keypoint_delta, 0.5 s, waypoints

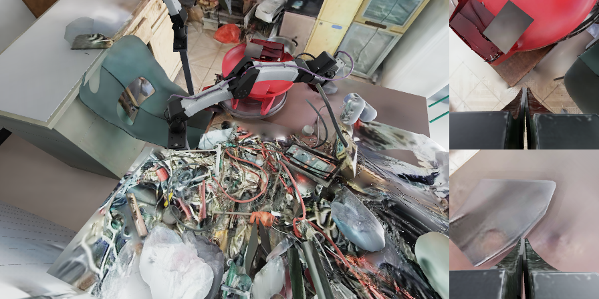R 459 768 722, 72 57 40, 47 2 -88, 0. L 24 564 974, 43 59 -68, -89 16 -43, 0. Camera 810, 0 89 45, 100 0 0

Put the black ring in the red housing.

R409360442496527463482534459 L500500500500500500500500500
